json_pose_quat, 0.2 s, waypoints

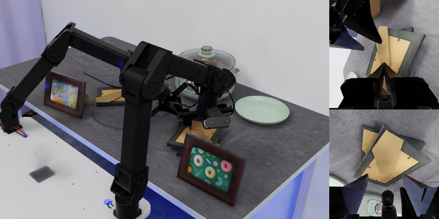R 371 -254 87, 28 32 -91, -80 61 -3, 69. L 371 -174 84, 10 -79 -61, -53 48 -70, 0. Camera -496 -897 772, 63 59 -50, 68 -73 1
{"right": {"position": [0.371, -0.254, 0.087], "rotation": [0.200, -0.437, 0.873, 0.081], "gripper": 0.069}, "left": {"position": [0.371, -0.174, 0.084], "rotation": [0.076, 0.268, -0.856, 0.435], "gripper": 0.000}}

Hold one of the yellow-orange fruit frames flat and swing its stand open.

{"right": {"position": [0.370, -0.254, 0.087], "rotation": [0.182, -0.438, 0.877, 0.072], "gripper": 0.070}, "left": {"position": [0.372, -0.175, 0.084], "rotation": [0.087, 0.273, -0.853, 0.437]}}
